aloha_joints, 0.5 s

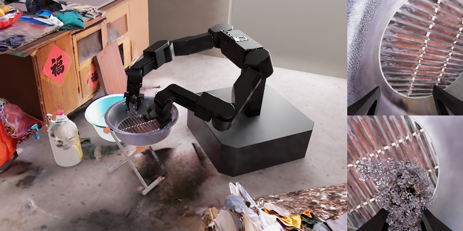R joints -82 2 84 -40 -71 34 68, 614 37 428, 18 21 -96, 95 -31 11, 34. L joints 67 -33 -63 87 89 72 -76, 528 177 426, 13 -28 -95, 39 -87 31, 68. Camera 922 1479 1400, -29 -77 -56, -94 35 0
[1.175, -0.568, -1.094, 1.519, 1.546, 1.261, -1.323, 0.68, -1.430, 0.031, 1.469, -0.697, -1.244, 0.589, 1.180, 0.34]

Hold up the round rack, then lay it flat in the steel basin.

[1.250, -0.750, -1.071, 1.644, 1.734, 1.244, -1.306, 0.68, -1.356, -0.037, 1.505, -0.693, -1.184, 0.526, 1.112, 0.00]
